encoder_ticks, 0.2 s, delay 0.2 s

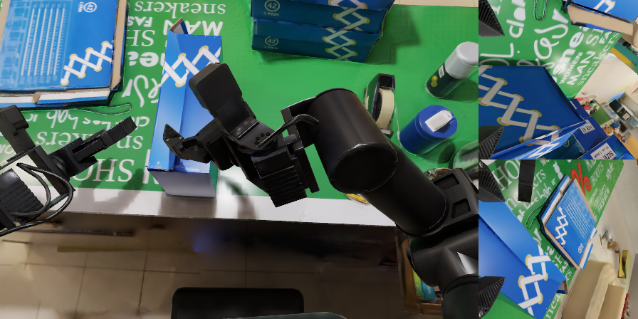R joints -47 -22 42 -124 -97 66 -58, 439 93 260, 59 55 -59, 68 -73 0, 89. L joints 17 47 13 -119 99 36 14, 468 251 141, 74 -48 -47, -5 -74 67, 103. Camera 161 -2 797, 34 1 -94, 3 -100 0
1517,1796,2523,641,950,2804,1384,89,2241,2585,2196,689,3173,2461,2211,103

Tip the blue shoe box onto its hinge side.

1513,1797,2518,637,946,2802,1383,90,2248,2590,2202,687,3175,2463,2213,103
